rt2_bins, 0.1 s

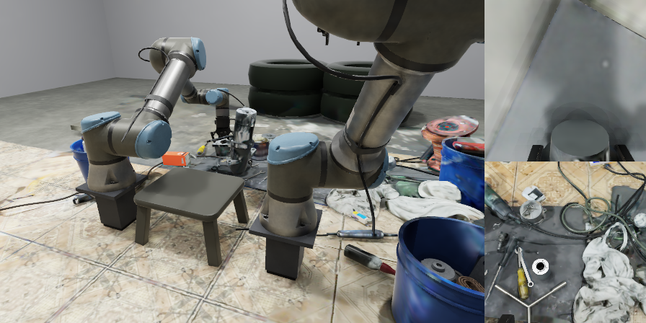R 373 -356 586, 51 1 -86, 2 -100 0, 87. L 722 231 32, -23 -13 -96, 48 -88 0, 51. Camera -655 -435 620, 85 34 -40, 37 -93 0

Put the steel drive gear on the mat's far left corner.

0 128 128 128 128 128 128 1 128 128 128 128 128 128 27
